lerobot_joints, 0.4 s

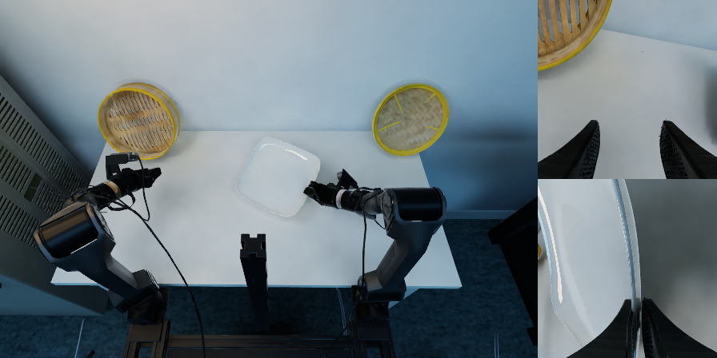R joints 0 98 -27 -64 -41 95, 323 -158 69, 55 61 -57, -11 -63 -77, 6. L joints 36 88 -36 94 -54 -79, 347 325 158, 76 -42 -50, -25 -89 38, 41. Camera -194 -36 920, 55 1 -83, -1 -100 -1
{"right_j1.pos": 0.5, "right_j2.pos": 98.4, "right_j3.pos": -27.3, "right_j4.pos": -64.2, "right_j5.pos": -40.9, "right_j6.pos": 94.7, "right_grip.pos": 6, "left_j1.pos": 36.2, "left_j2.pos": 88.5, "left_j3.pos": -36.3, "left_j4.pos": 93.6, "left_j5.pos": -54.3, "left_j6.pos": -78.7, "left_grip.pos": 42}

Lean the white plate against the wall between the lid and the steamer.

{"right_j1.pos": -0.5, "right_j2.pos": 99.4, "right_j3.pos": -31.7, "right_j4.pos": -71.7, "right_j5.pos": -47.7, "right_j6.pos": 92.2, "right_grip.pos": 0, "left_j1.pos": 30.1, "left_j2.pos": 83.4, "left_j3.pos": -31.7, "left_j4.pos": 95.9, "left_j5.pos": -55.8, "left_j6.pos": -84.9, "left_grip.pos": 43}
